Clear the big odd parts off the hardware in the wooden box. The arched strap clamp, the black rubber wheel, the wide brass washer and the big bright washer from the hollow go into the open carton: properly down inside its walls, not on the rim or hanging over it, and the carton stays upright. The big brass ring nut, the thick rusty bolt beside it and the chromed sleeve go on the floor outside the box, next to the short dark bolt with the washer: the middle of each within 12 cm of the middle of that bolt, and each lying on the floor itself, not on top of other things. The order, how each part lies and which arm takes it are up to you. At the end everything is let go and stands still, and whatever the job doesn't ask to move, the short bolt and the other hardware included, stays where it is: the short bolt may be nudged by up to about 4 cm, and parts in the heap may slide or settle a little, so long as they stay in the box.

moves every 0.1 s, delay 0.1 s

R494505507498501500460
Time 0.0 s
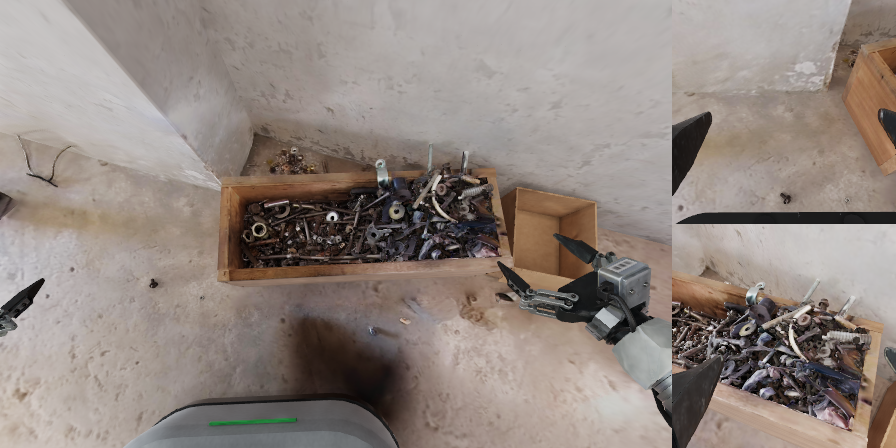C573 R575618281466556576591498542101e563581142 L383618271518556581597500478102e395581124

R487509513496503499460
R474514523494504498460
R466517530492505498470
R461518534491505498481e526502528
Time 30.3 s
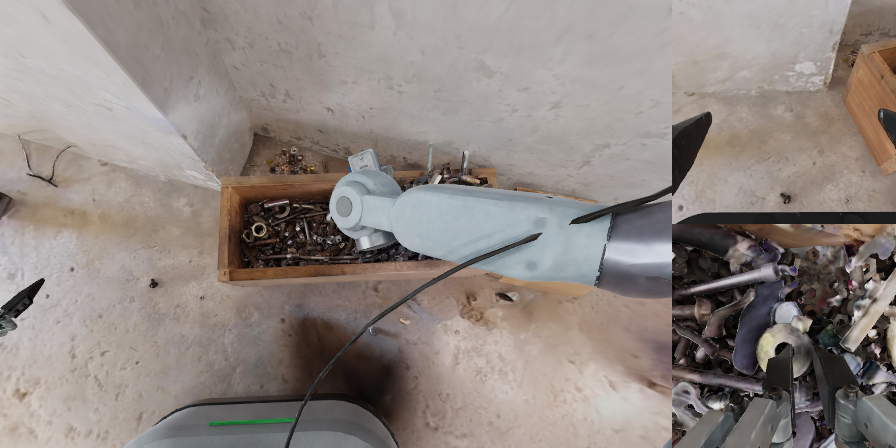C573 R540666309536590526589459518014e581546258 L383618271518556581597500478102e395581124

R501487493
R500482493
R500475496503499503500
R499471495506498505500
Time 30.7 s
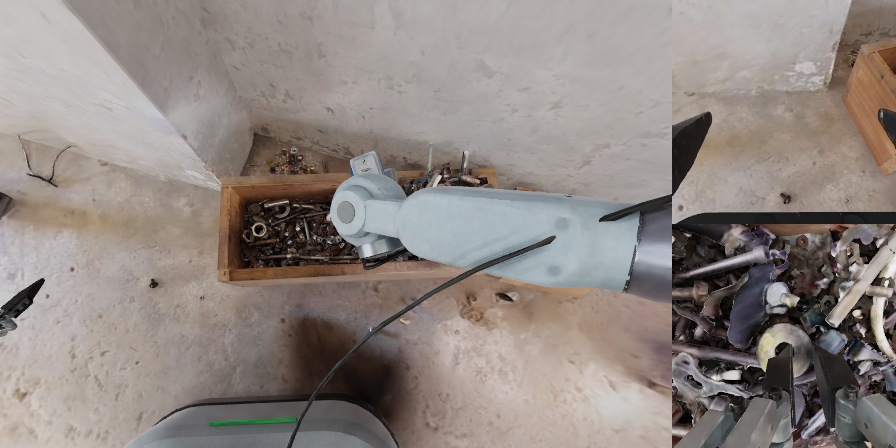C573 R541661306536590526589459518014e583541255 L383618271518556581597500478102e395581124

R512470494507498507500
R523471492508497509500e538478445
R546484491505499505500
R557498490501500503500
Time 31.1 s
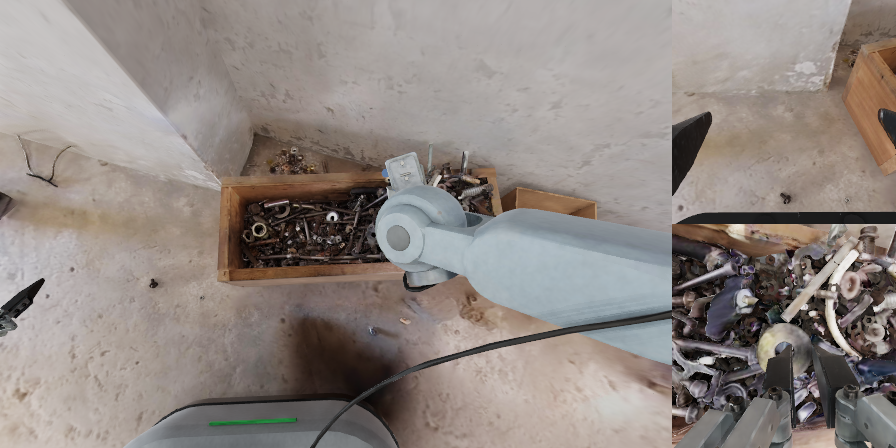C573 R548649305526589537592466517014e595534239 L383618271518556581597500478102e395581124

R565503493
R569503494
R568503495500501501500
R569503495
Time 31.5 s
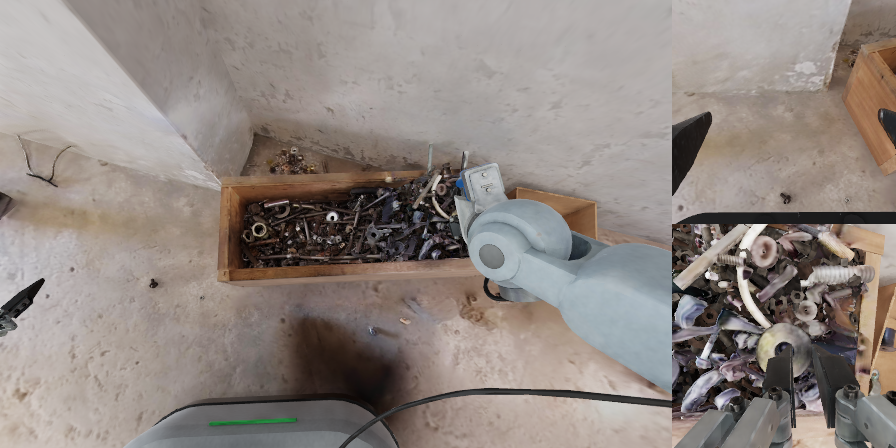C573 R569650302523590538593468518014e604531219 L383618271518556581597500478102e395581124

R571505494501502501500
R569507493
R570512490499502500500
R569515489497501499500
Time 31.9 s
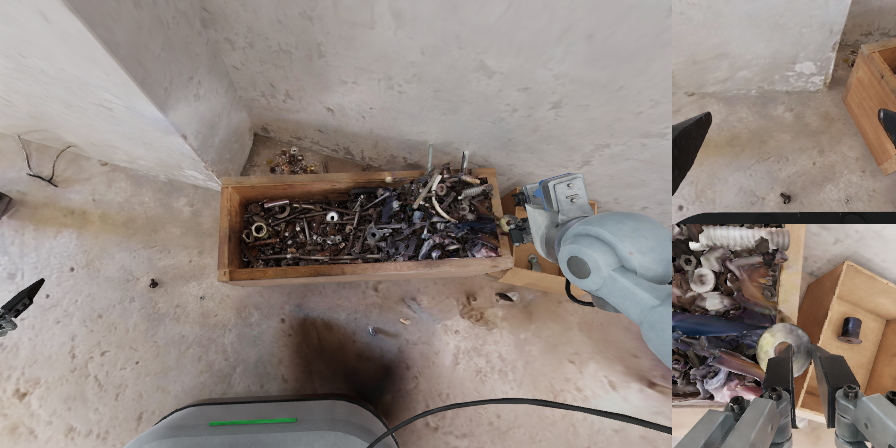C573 R598653300520590539594471519014e606531202 L383618271518556581597500478102e395581124

R568522486495500498500
R566526485495500498500
R554535488495498499500
R545541492495497501500
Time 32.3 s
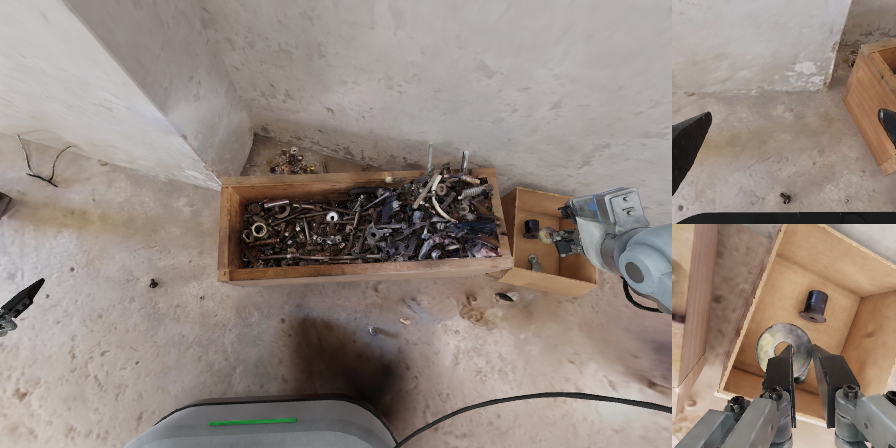C573 R622662296520592534593472522014e606531204 L383618271518556581597500478102e395581124

R529548496495494504500
R522549499495493506500e491529540
R515550500495493506500e488540536
R512551502496494507500
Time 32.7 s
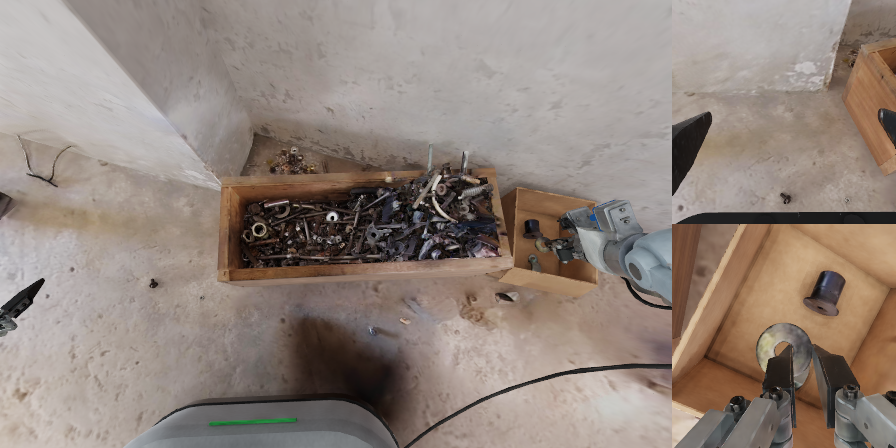C573 R629681296508595530593482533014e602538221 L383618271518556581597500478102e395581124

R509545502497494505500
R512536503498496503500
R512528501
R511524502
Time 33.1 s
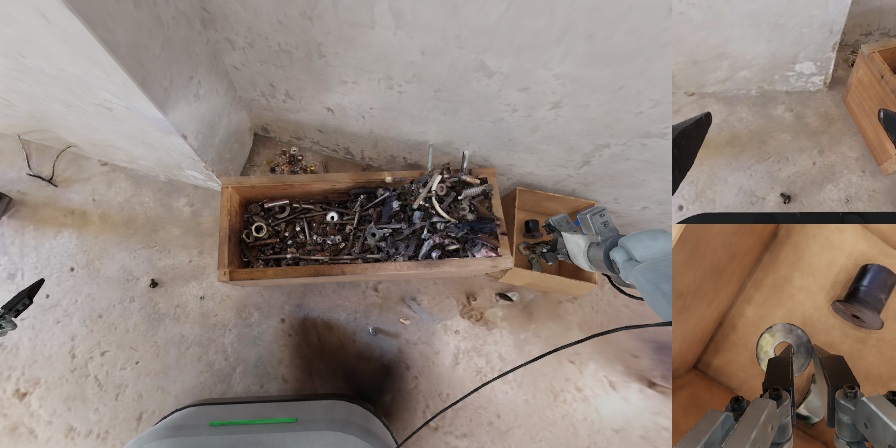C573 R629699297497596526591492540014e595556233 L383618271518556581597500478102e395581124

R507522503
R504522502
R505517503
R506512501
